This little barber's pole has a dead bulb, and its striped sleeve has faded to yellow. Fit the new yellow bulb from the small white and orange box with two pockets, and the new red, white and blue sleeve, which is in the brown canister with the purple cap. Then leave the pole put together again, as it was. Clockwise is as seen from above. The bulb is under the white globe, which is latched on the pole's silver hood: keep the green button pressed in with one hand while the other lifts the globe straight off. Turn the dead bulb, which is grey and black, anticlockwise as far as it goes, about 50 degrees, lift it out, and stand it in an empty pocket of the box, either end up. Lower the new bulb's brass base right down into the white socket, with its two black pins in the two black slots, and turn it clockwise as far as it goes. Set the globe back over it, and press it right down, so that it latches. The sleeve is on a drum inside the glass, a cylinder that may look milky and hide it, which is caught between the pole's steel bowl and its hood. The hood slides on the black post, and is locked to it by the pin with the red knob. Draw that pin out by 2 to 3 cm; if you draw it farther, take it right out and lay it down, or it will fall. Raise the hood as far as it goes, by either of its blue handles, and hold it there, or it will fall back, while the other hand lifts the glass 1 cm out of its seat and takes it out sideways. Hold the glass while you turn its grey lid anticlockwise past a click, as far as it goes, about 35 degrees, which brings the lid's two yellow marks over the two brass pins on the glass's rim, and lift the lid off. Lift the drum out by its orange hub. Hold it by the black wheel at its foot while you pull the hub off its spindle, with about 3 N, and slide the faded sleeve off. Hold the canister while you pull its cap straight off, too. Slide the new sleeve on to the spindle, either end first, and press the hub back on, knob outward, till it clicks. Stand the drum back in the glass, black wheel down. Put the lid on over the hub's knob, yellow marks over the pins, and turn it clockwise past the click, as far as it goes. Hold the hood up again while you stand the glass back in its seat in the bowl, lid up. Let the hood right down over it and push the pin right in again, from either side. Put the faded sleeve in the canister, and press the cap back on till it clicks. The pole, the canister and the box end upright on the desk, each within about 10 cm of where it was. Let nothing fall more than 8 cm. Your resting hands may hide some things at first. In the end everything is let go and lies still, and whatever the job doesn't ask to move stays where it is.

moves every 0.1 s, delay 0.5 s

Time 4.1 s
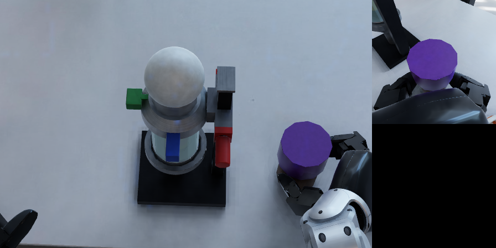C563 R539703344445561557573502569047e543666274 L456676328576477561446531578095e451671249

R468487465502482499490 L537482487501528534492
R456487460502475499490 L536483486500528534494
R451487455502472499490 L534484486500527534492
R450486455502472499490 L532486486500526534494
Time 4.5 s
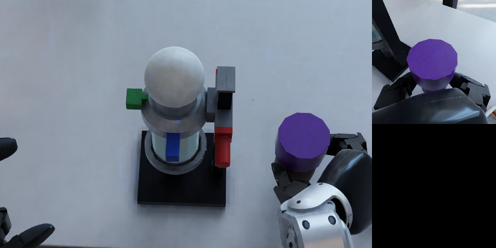C563 R536697342457561566585503553047e539668272 L465670324593506536464513592091e443667251

R449486454502470500490 L525490488500521529494
R449486454502469500490 L519494490499516525500
R453477465501471500490 L508499495498508515500
R456469476500473500490 L500501499499501507500
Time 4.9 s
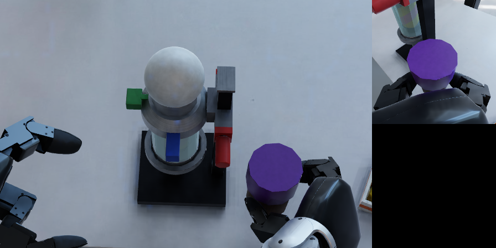C563 R524694329442561554570503572047e540671264 L479662319589545501499500600083e434658262

R469469489500480500490 L496501503
R480476495498485500490 L496497505502497500500
R491488498498493501490 L497496506502498500500
R496495498498497501490 L497496506503498500500
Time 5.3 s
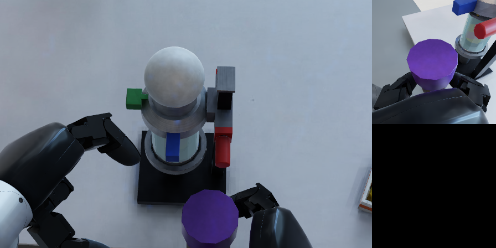C563 R507689315427561531539500592047e543671261 L487658314569570481524502597079e432649276

L497496506502498500500
L497496505
L498498503
L499499502
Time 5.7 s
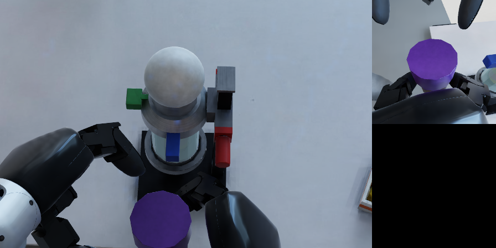C563 R498679314423562515519499598047e542669268 L487660313568570479524505597079e432647278

hold
hold
hold
hold
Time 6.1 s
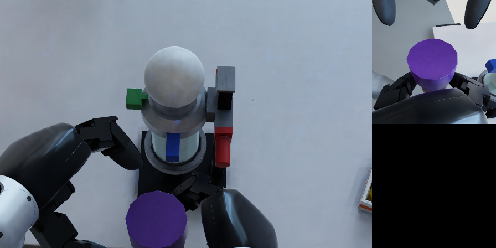C563 R498679314423562514518501598047e542669269 L486659315569570482523503597079e432647278

hold
L506506499
L512512498
L517517497501500500500
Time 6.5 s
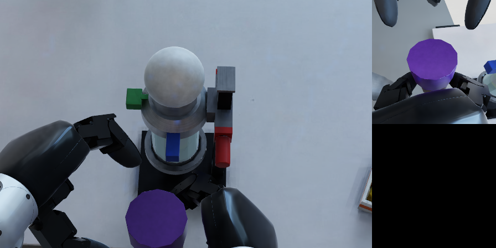C563 R498679314422561514519501598047e542669269 L486659315569570482523503597079e433648278

L518519496
L517519496
L517518496
L510512497
L505507497
L501504498500500501460
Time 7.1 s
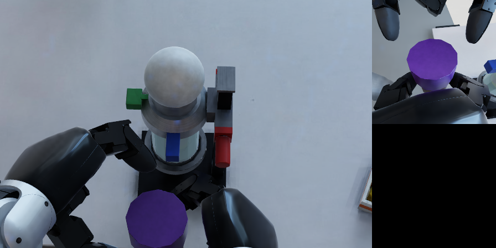C563 R498679314422561514519501598047e542669269 L491663314569570483523501597079e436650279

L501503498500500500460
L502502497500500500460
L502502497499500500460
L502501497499501500460
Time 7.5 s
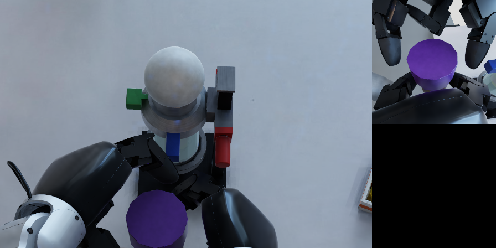C563 R498679314422561514519501598047e542669269 L495666314569571483522501597079e439653280

L501501498499501500460
L501501498
L501500498
hold
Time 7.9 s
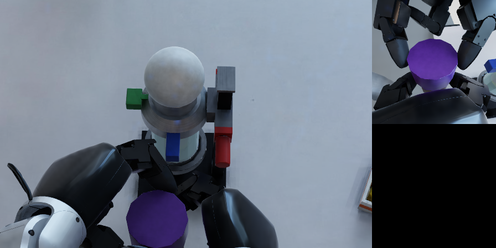C563 R498679313422562514519501598047e542669269 L495667314569571484521501598056e439653279

hold
hold
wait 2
L501496499
L501492500
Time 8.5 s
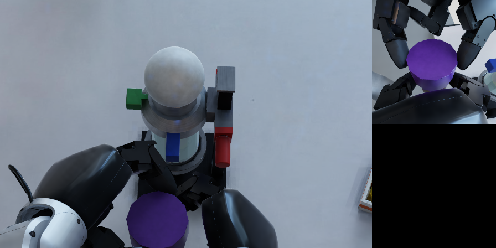C563 R498679313422562514519502598047e542669269 L495667314569571484521501598056e439653280

R501502501 L501486500
R501506501 L501482500
R503510500 L502480500
R504514499498502497490 L503481500501501498490
R503510500 L500486502
R503508500 L497489505502498499490
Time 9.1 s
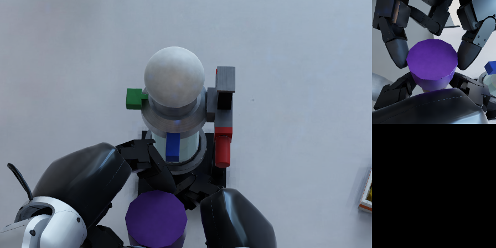C563 R497678314421560514518500598047e542669269 L494666314567572484521502598056e439652281

R510511499 L491497510502497499490
R519516500498503498490 L485504516502495499490
R533523501498506499490 L474518528502493500490
R545528503499508500490 L467527536503491500490e478495479
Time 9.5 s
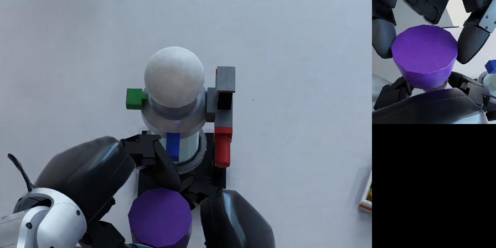C563 R497680314422560516519500598047e543669268 L496660312568571481524503597056e440650283

R551529511499510500490 L464537540504490500490e483499480
R552527519500511501490 L467543537503491499490
R542519535499512501490 L469549534503491499490
R535514547499513500490 L468551533504490501490
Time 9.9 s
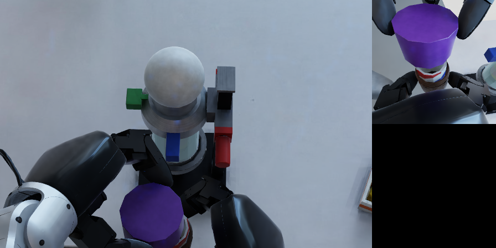C563 R502684314422560517522501597047e547670264 L492663315568570481522505598056e437650281

R523506557498512500490 L471551529504491501490
R517504558497512500490 L472549526504492502490
R513507554496511500490 L479541517503494502490
R512512549496511500490 L486534509502497503490
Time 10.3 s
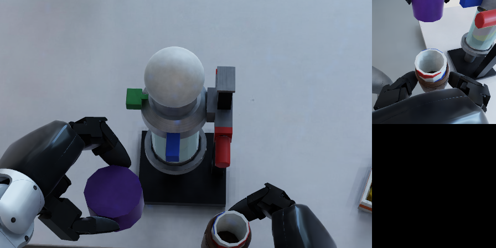C563 R519693320425560527534500594047e553668261 L481679327571570489511505599056e434652275

R511522530496507500490 L492517506503498502490
R510529512497504499490 L495506505503499502490
R509522501498502499490 L495499505503499501490
R505509501 L496498504
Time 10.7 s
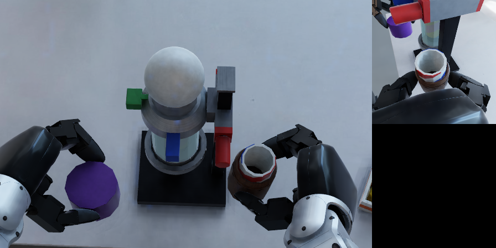C563 R524692341428559538546499589047e549665273 L474697334572570495503504600056e438656275

R503500502 L497497504
R503499502 L497497504
R503499502 L497497504
R503499502 L498498503
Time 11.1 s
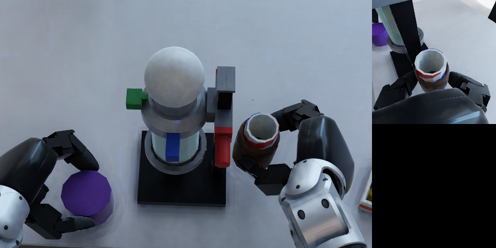C563 R526700348431560540552503586047e544662280 L473702335571571496502503600056e440658276

R503500501 L498499503
L498499502
hold
hold
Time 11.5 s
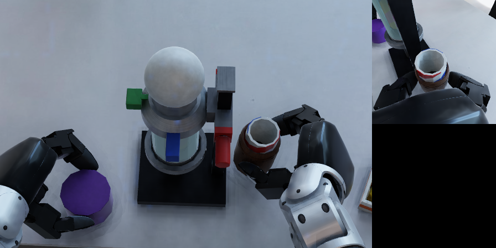C563 R526700348431559541552502585047e544662280 L473701335571571497502502600056e440658276

hold
R499504500499500496490 L500504500499500500490
R498508501498500493490 L500509500498500500490
R498511500498500494490 L500511500
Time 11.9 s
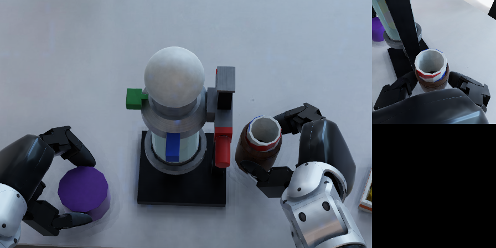C563 R527700348431560541552502585047e544661281 L472701336570571498501502600056e441658276

R499511499 L501511499
R499507499 L501507498
R498503499 L501504498
R497501499 L501502498
R497500500 L501502498
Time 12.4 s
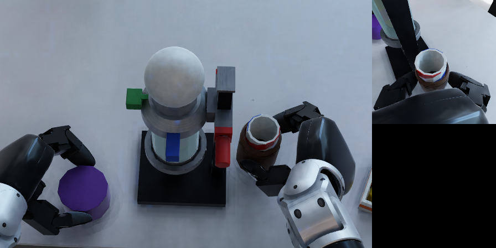C563 R527701349434564540552501585047e543661282 L472703336571571498501502600056e441658276

R497500499 L501502498
R497500499 L501502498
R498500499 L501502499
hold
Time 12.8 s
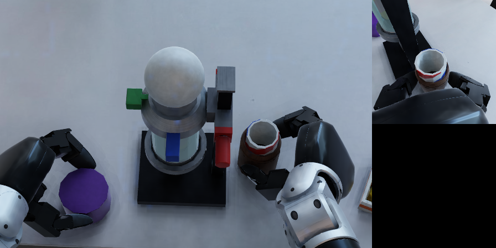C563 R527703349435565539552501585047e542660283 L472704336571571498501503600056e442659277

hold
hold
hold
hold
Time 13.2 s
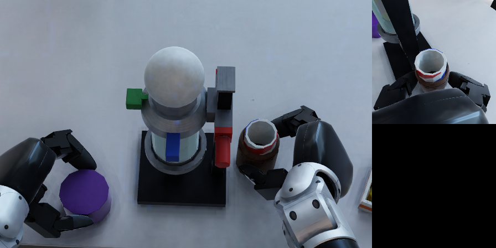C563 R526703349435565539552500585047e542660283 L472704336570571497501503600056e442659277

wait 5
R500500500500500500508
hold
R500500500500500500519 L500500500500500500514
R500500500500500500519 L500500500500500500508
R502497499500500500524 L500500499500500500526
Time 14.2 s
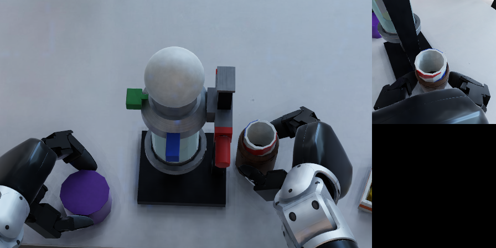C563 R526703348435565539552501585047e542660282 L472704336570571497501503600056e442659277

R504495498500500500521 L500500500500500500524
R513482493500500500516 L494492500500500500521
R520472489500500500511 L489484499500500500514
R512453491500492497510 L488470501500500496500
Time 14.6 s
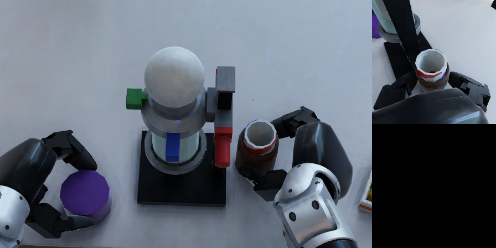C563 R526703349435565539552501585052e542661282 L472705336570571497501503600057e442659277

R500439496500483493509 L488461504500500493500
R493435498498477488510 L499459509500500485479
R492435497497475486508 L510459514500500478478
R485439497496474486509 L518459518501500473464
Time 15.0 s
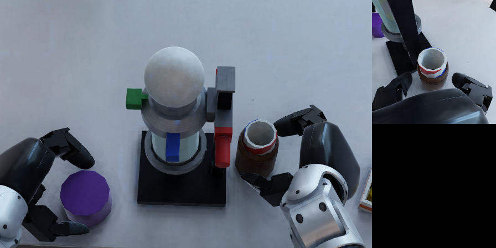C563 R531699346436566539552500585066e547660281 L470703336569572496502503600074e441657277

R483442497496474486508 L516460518501500472472
R474449500496475486510 L515460518501500473462
R468454502496475485508 L515459518501500473472
R463464504496477486509 L512464516501500476474
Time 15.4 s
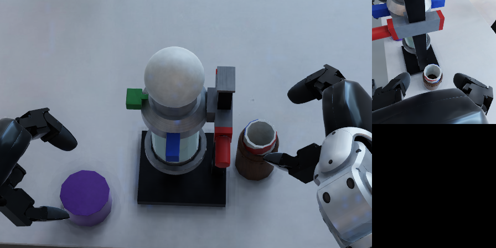C563 R530675347436573524528494596070e556652284 L470690338578562495503504600065e437654277

R463469506497479487508 L510470513501500479484
R470476507497485490508 L505481508501499487493
R480480508499490492507 L501489504501499494500
R493488507499496496506 L499493502
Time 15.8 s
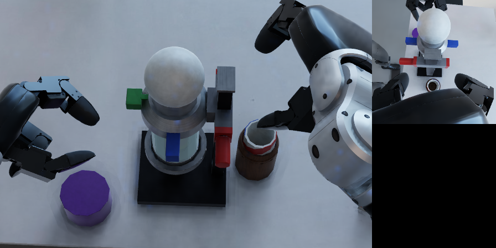C563 R520654347446584501493494600075e555635293 L477678344593535494505503600024e440654281

R501492505500500499505 L500495501
R504494504500502501505 L500495501
R503494503501502501505 L500494501
R503493503501502502505 L499495501
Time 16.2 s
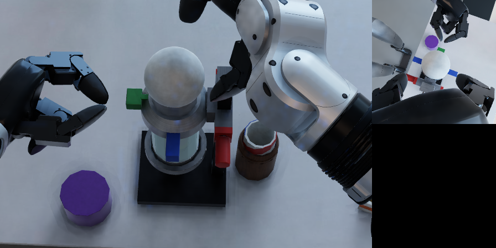C563 R506644349461591487468500595078e545624298 L480671347598519494506502600005e443654283

R503493503501502502505 L499497501
R502494503
R502496502
R501498502
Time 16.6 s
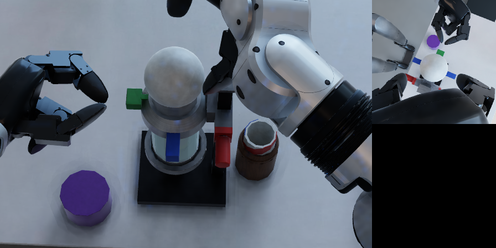C563 R505644349463592485466502594079e542622298 L480671347598519494506502600005e443654283

R500499500
hold
hold
hold
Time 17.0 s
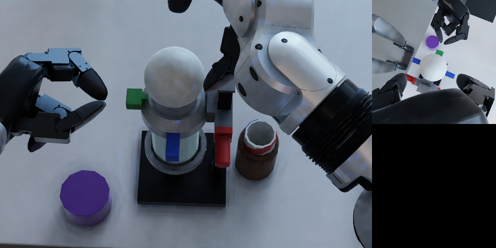C563 R506643350461591486468500595079e542621298 L480670347598518494505502600005e443653283

R496509498 L507500501
R493518496 L513500501
R490525495 L515500501
R488526494 L516501500
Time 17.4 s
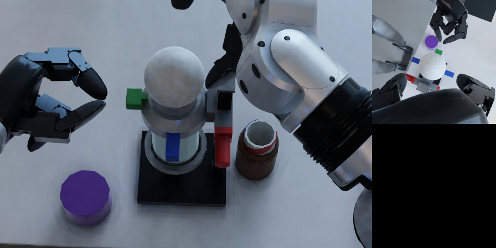C563 R506643350461591487468500595079e542622298 L480670347598518494505502600005e443653284

R488525495 L513502499
R489524496 L512502499
R493516497 L508502498
R496508498 L506502498
R499503499500499499460 L504502498
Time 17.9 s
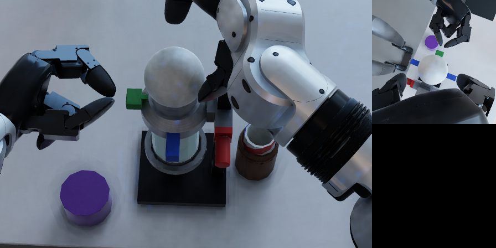C563 R503649349461591486468500595079e542625298 L483669348598517495505501600005e444654284

R499503499500499499460 L504503498
R499503499500499499460 L504502498
R499503499500500500460 L504503498
R499503499499500500460 L503502498
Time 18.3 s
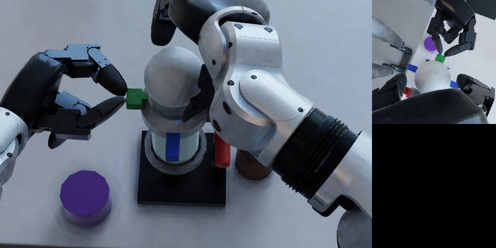C563 R501655348461591487468500595079e541629298 L485669348598517495504501600005e445654284

R499503499499500500460 L502502499
R500503499 L502502499
R500502499 L501502499
R500502499
